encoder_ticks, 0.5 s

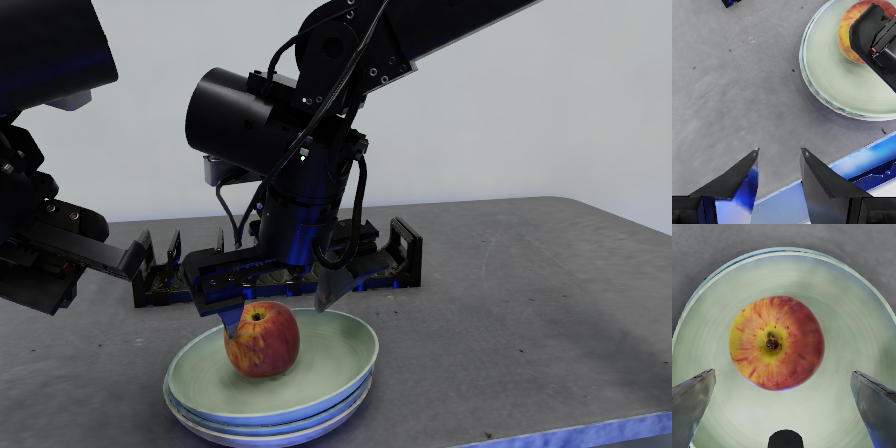R joints 64 105 80 -47 17 41, 224 46 95, 38 14 -91, 35 -94 0, 87. L joints -76 44 49 -79 -38 -41, 133 204 175, 63 -8 -77, -41 -88 -24, 25. Camera -213 88 314, 93 -21 -29, -22 -98 0
2777,3243,2963,1512,2244,2515,87,1181,2543,2605,1151,1619,1579,25

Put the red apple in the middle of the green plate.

2804,3206,3120,1307,2257,2542,88,1181,2543,2606,1151,1619,1579,26
